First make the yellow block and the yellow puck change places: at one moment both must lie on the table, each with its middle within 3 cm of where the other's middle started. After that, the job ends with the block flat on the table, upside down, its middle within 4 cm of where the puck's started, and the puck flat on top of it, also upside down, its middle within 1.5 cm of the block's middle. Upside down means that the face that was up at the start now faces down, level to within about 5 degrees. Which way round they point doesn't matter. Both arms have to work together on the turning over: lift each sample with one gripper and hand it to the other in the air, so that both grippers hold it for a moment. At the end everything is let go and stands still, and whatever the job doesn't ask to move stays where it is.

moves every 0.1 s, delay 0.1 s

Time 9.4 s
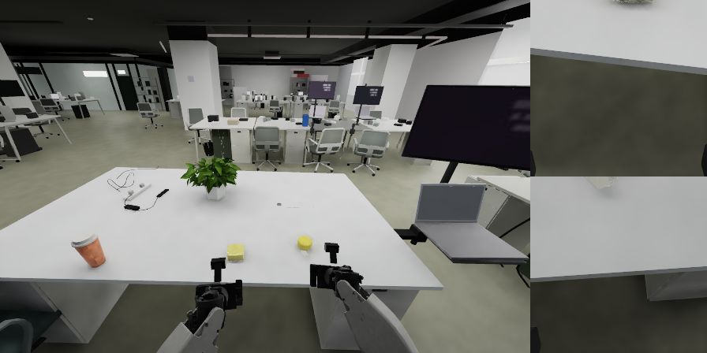C527 R559658364505573568600500492090e598655234 L468659349493573568599499511090e433656218 E500527

L500498500 B519501500
B519501500
L500498500 B520500500
B520500500
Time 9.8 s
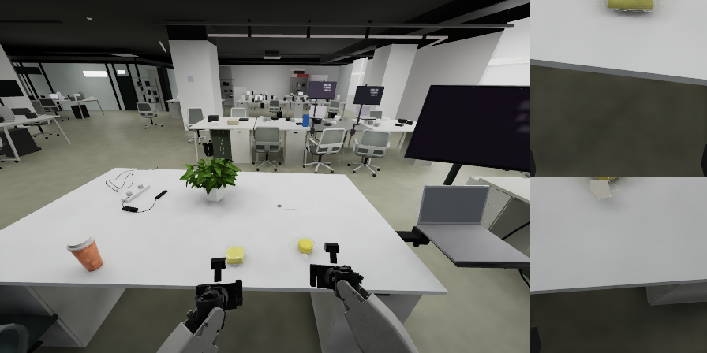C527 R558656363505573568600500493090e597653233 L467657347493573568599499511090e432654216 E500527

B520501500
L500498500 B520501500
L500498500 B520501500
L500498500 B520501500
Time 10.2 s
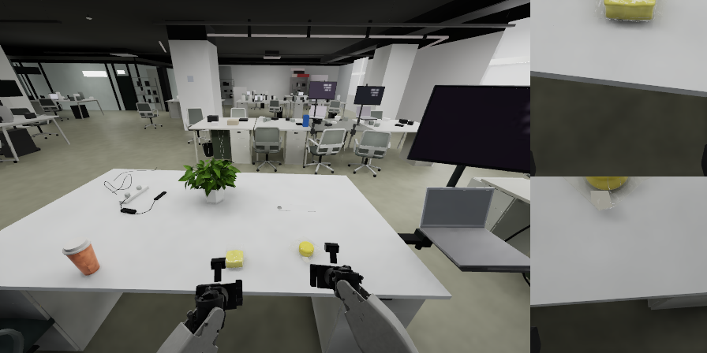C528 R559656366505573568600500493090e599653237 L468657350492573568599499512090e434655218 E500527

L500498500 B520501500
L500498500 B520501500
B519501500
B519501500
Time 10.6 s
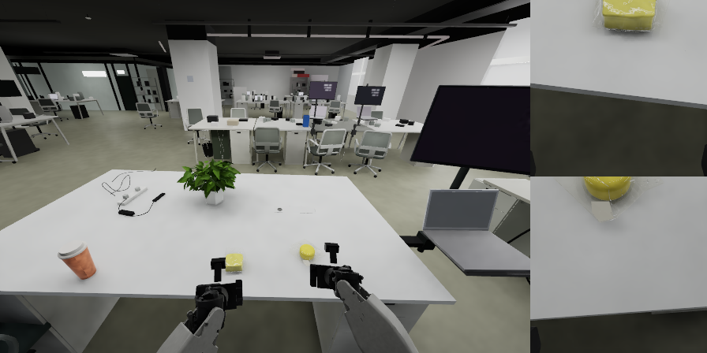C527 R558656363505573568600500493090e598653234 L467657347493573568599499512090e433654216 E500527

B519501500
L500498500 B520501500
L500498500 B520501500
L500498500 B520501500
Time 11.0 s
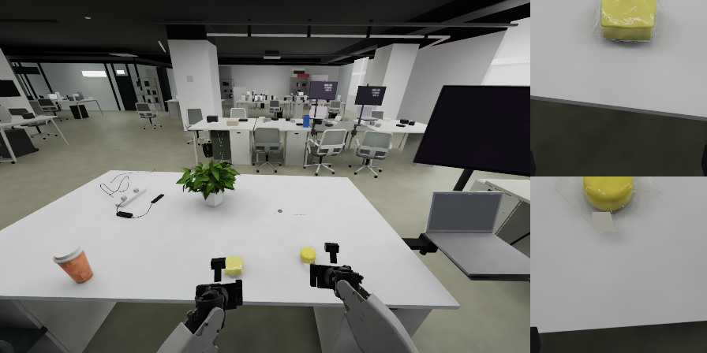C528 R556656361505573568600500493090e595654231 L465657345493573568599499511090e430655214 E500527

B520501500
B520500500
L500498500 B520500500
B520501500
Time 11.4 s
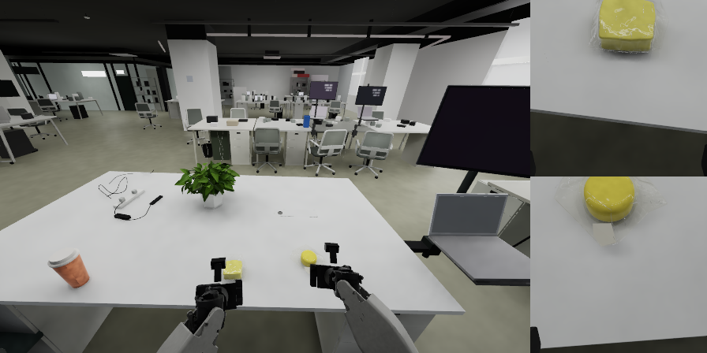C527 R554653361505573568600500492090e594651231 L464654346493573568599499511090e429652215 E500527

B519501500
B519501500
L500498500 B519501500
B520501500
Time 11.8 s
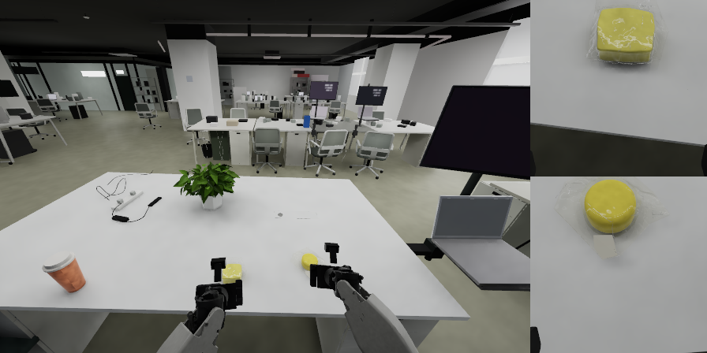C527 R556655362505573568600500492090e595652233 L465656347493573568599499511090e430654216 E500527

L500498500 B520501500
L500498500 B520501500
B520501500
L500498500 B520501500
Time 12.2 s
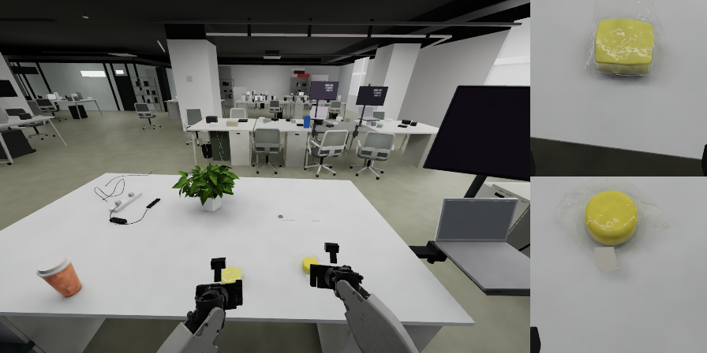C527 R557658362505573568600500493090e597655233 L466659347493573568599499511090e431657215 E500527

B520501500
L500498500 B520501500
B519501500
B519501500
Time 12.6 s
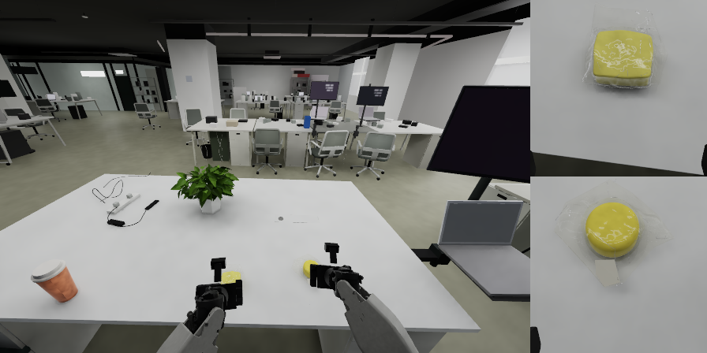C527 R558653361505573568600500493090e598650232 L467653346493573568599499512090e433651214 E500527

L500498500 B519501500
B520501500
L500498500 B520501500
B520501500
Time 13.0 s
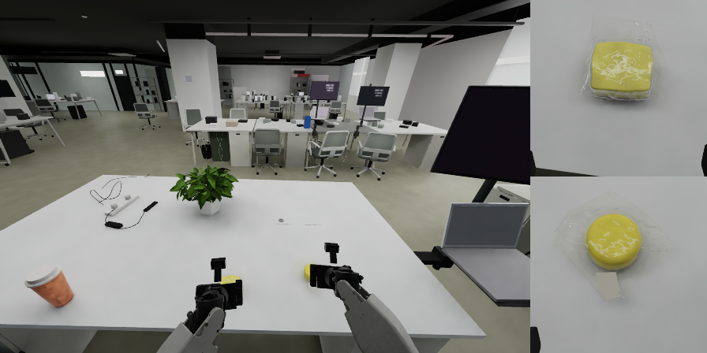C528 R557658364504573568600500494090e598655235 L467658348492573568599499512090e433656216 E500527

B520501500
L500498500 B520500500
B520500500
B520501500
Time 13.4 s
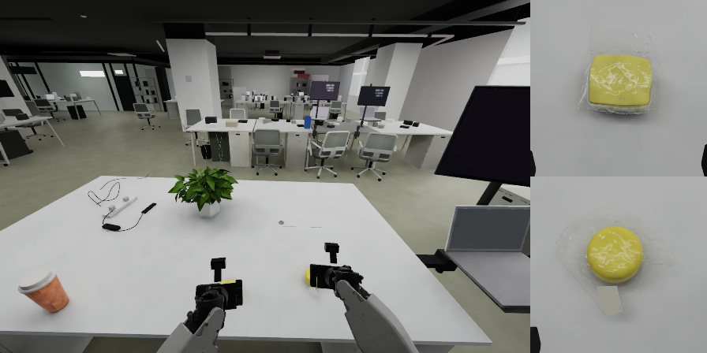C527 R556657364505573568600500493090e596654234 L466657348493573568599499511090e430655217 E500527

L500498500 B520501500
L500498500 B520501500
B519501500
L500498500 B519501500
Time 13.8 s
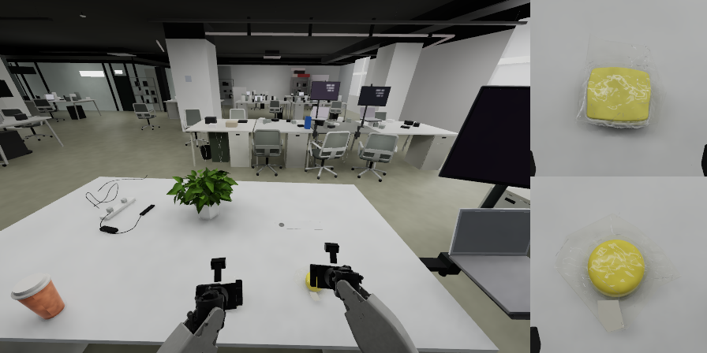C527 R557658362505573568600500493090e597655233 L466658347493573568599499511090e432656215 E500527

B514501500
B510501500
R500498500 L500498500 B505500500
hold
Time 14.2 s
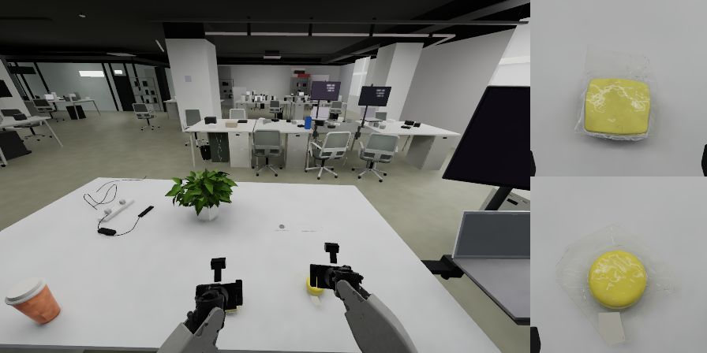C527 R557660364505573568600500492090e596657235 L466660349493573568599499511090e431658218 E500527

L500498500
hold
R495500501500496500500 L490498500
R490502500500493500500 L481498500
R487504500500490499500 L468498500
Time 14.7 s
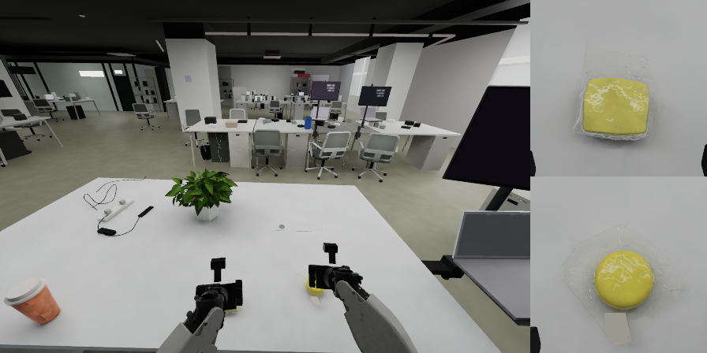C527 R554660364502573568600501496090e597656235 L465660349494573568599499511090e429658218 E500527

R487504502500489498500 L461498500
R486504502500488498500e535482516 L461500498
R493500502501493499500e532482516 L476500498e466484496
R495499504501493499500 L476500498e462480497
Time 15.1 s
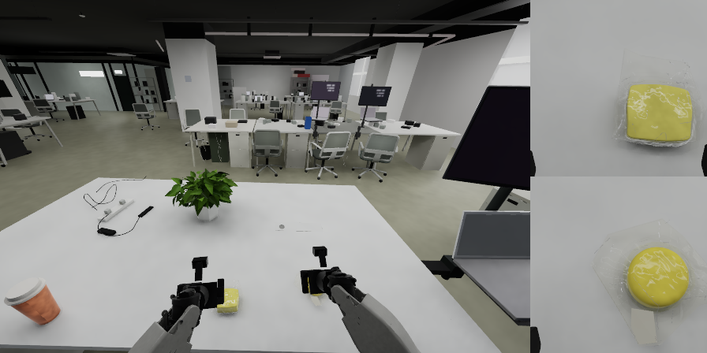C527 R546664363491574567599501512090e605653238 L451660349493573568599499511090e418654216 E500527

R492501505501491498500 L470499499
R483504502500488499500e530477521 L457496501
R489502501500491499500e530477520 L470499499e463476496
R496498505501492499500 L475502498e460472496
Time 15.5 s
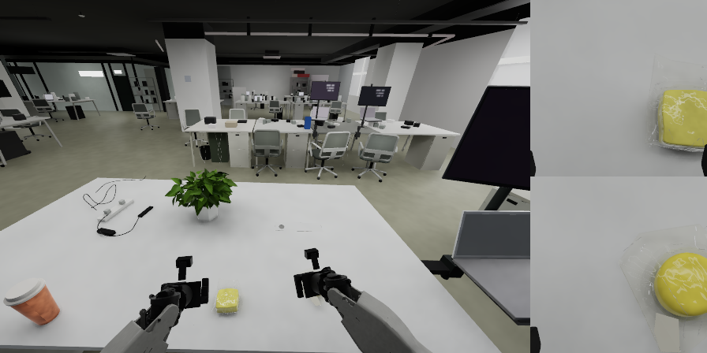C527 R540666363483574565597501524089e614648243 L440660350493573568599499511090e407648215 E500527

R495497509503491499500 L469500499
R484503504501488499500e523474524 L456497500
R488503500500492499500e521475522 L472499499e467471496
R488501504501489499500e519473525 L482502497e468469498
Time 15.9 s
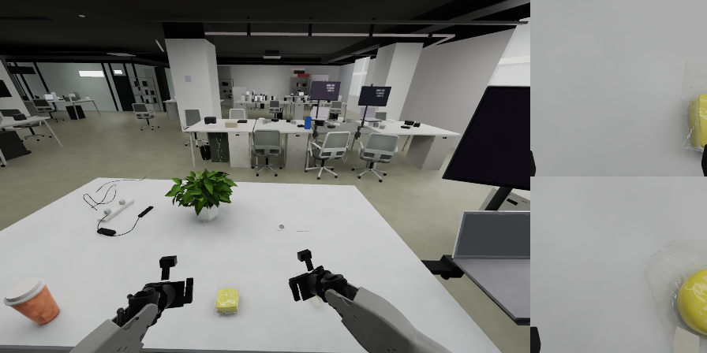C527 R533669362473574561592501540089e622640251 L427660350493573568599499512090e392638213 E500527

R484499510502484499500 L480500498
R477502509502481499500 L481495501
R474504507502482499500 L492498500e484481501
R472505504501482500500e501476532 L502501499e485482503
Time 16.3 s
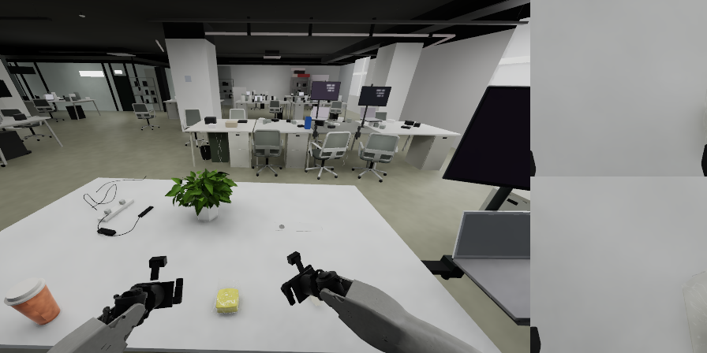C527 R526671363461574555582501557089e627632260 L420660350492573568599501511090e384630213 E500527

R472505505501481500500e499475535
R471502508502479500500e494475536 L495492504
R472501511503480499500 L499495502
R469501510502481499500 L502499500e489485503
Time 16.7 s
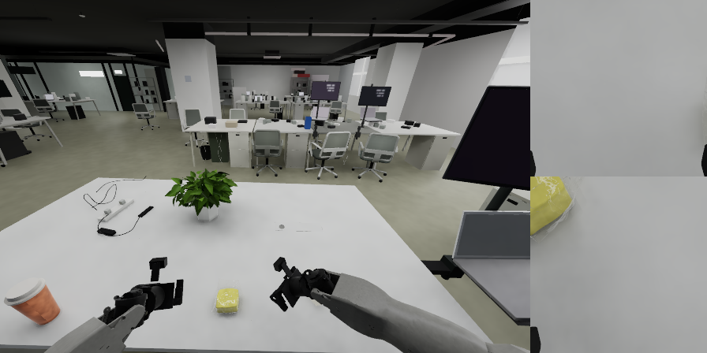C527 R513678362446574540560501580089e626625272 L421661349492573568599500511090e380626214 E500527

R466502506501481500500 Le487483504
R466504504501480501500 L498496500
R468504506502481500500 L496494503
R469505506502481500500 L502500499
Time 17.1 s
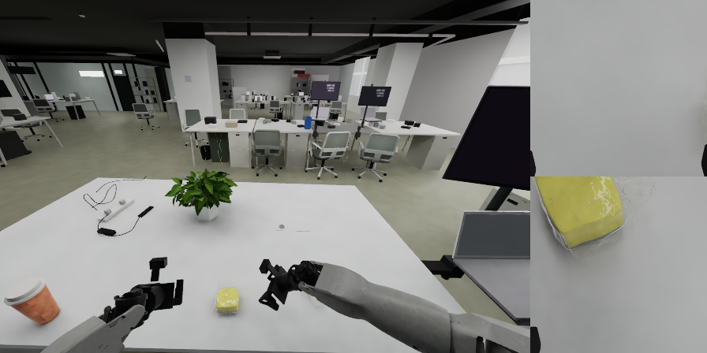C527 R501681362437573524537502593089e619620282 L420661349492573567599500511090e378623214 E500527

R466504505501480500500 L503502498e492488502
R468506504501485500500 Le491487503
R472506505502491500500 L498496500
R477507502501494501500 L497494502
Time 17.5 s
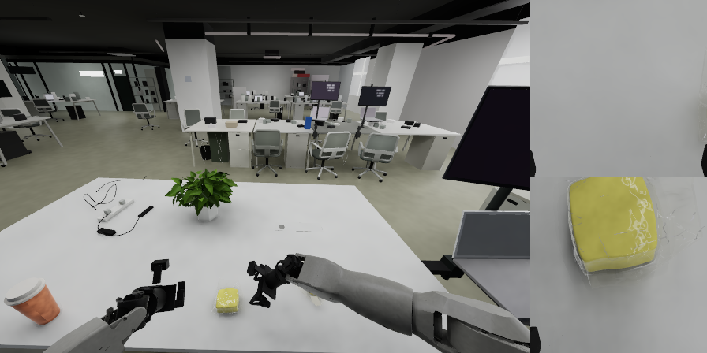C527 R488685364433573508512500599089e607617293 L421662349493574567599499511090e376622215 E500527

R482509499500495500500
R487508500500496499500
R492503500
R494502501e492504499 Le495491502
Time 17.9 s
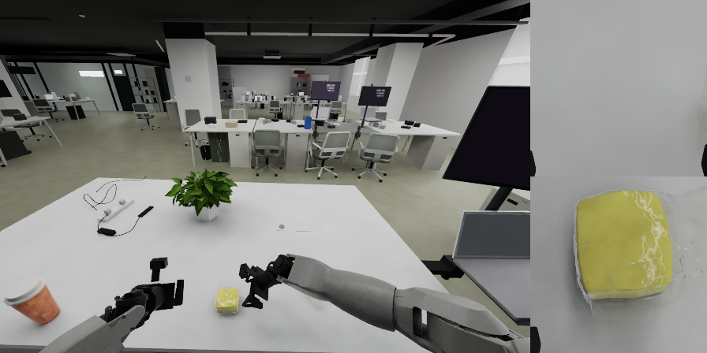C527 R482689363432573503505500600089e599618295 L421661349493573568599500511090e376621215 E500527

R494502501 Le494490502
R493503500 L499498500
R493505498 L499497501
R493505499
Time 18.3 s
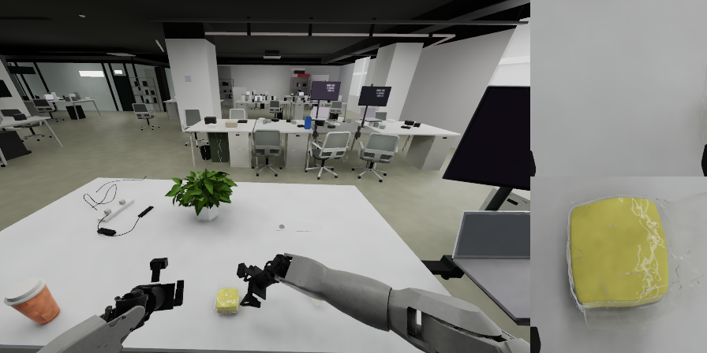C527 R480690364432573504505500600089e597619296 L421661349493574567599500511090e374619216 E500527

R493505499
R496504498
R498502498
hold
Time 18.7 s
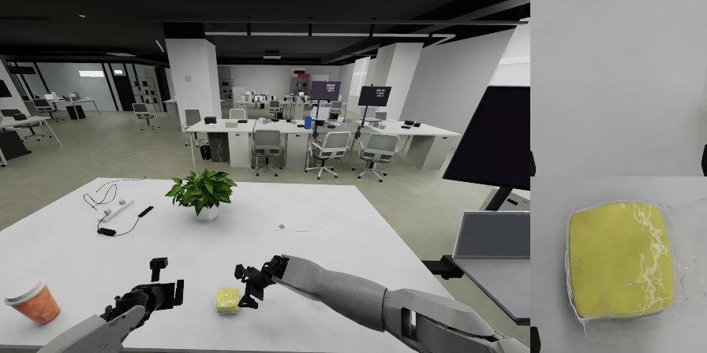C527 R478691364432573503505500600089e595620296 L421661349493573568599500511090e374619216 E500527

hold
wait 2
R496503499
R493507499
R483513499
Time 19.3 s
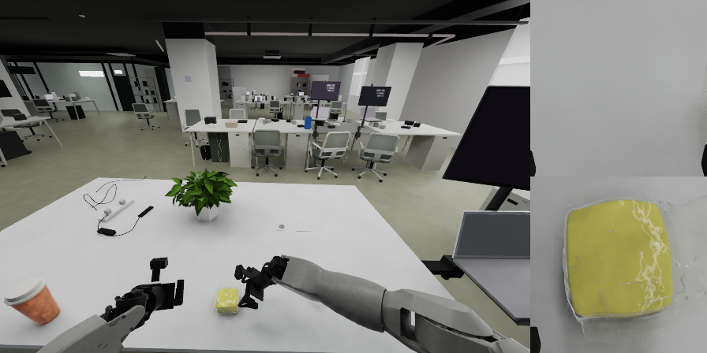C527 R477692364432573504505500600089e593620296 L421661349493573568599500511090e374619216 E500527

R475518498500499501500
R470517498
R468514497
R470509499
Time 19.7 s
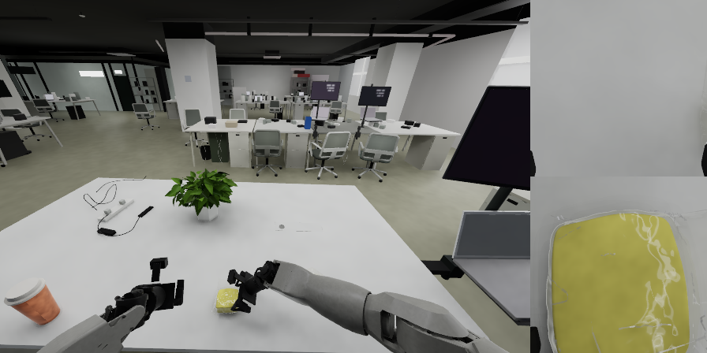C527 R469700365432573503505500600089e584623296 L421661349493573568599500511090e374619216 E500527

R471507500
R478504500
R485503499 Le497494501
R493501499 Le497494501
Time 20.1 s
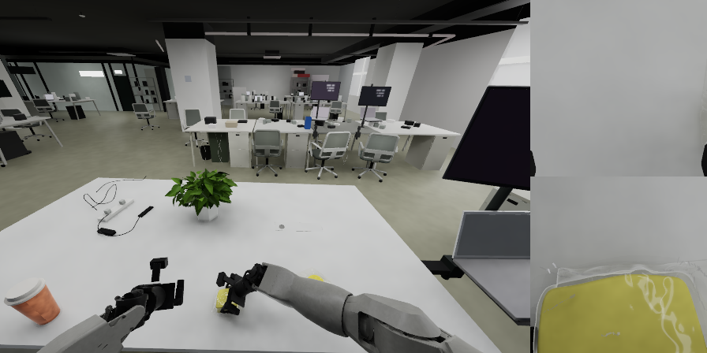C527 R459703365432573503504500600089e573625296 L421661349493573567599499511090e374619216 E500527

L499498500
R502500501500500499460 L499497501
R501499500500499499460 L499498501
R501498500500500500460 L500498501
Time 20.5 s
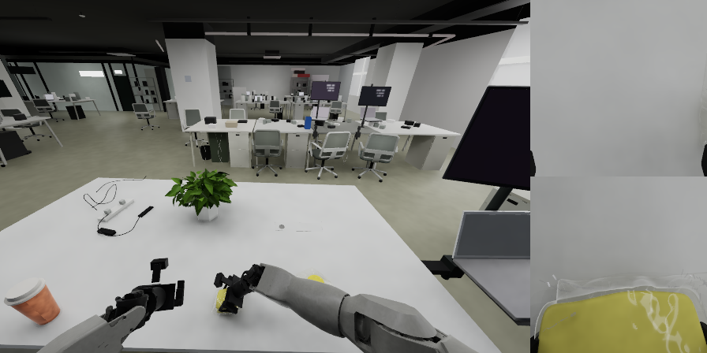C527 R458703365432573503504499600071e572625296 L421661349493574567599499511090e374618216 E500527

R502499500500500500460 L500498500
R500499500500500500460
R501498501500500500460
R500489500 L504500500501501497500
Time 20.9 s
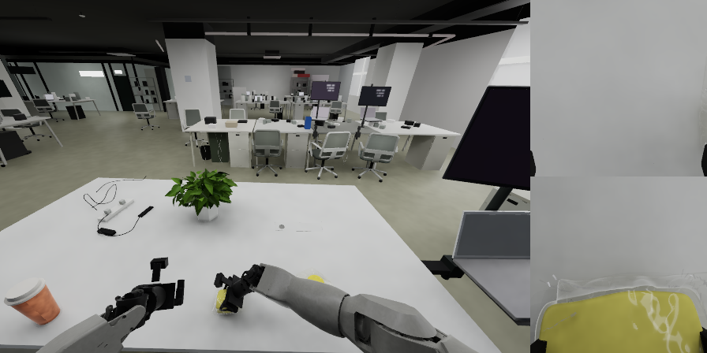C527 R458704364432573503504499600067e572625296 L421661349493573568599499511090e374618217 E500527

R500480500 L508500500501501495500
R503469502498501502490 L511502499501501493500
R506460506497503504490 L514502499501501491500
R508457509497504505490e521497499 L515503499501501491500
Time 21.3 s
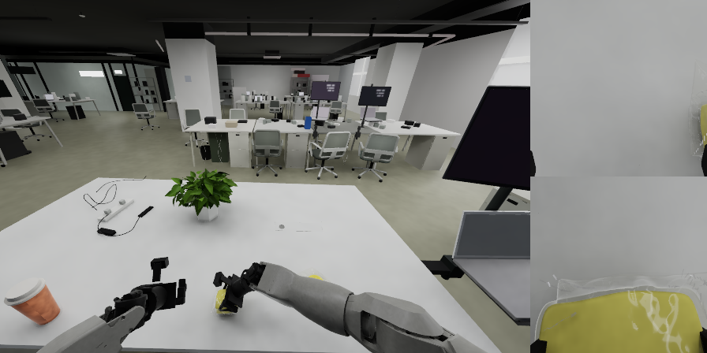C527 R459698363431573501504502600067e576624296 L424661350499572569599492509090e374618216 E500527

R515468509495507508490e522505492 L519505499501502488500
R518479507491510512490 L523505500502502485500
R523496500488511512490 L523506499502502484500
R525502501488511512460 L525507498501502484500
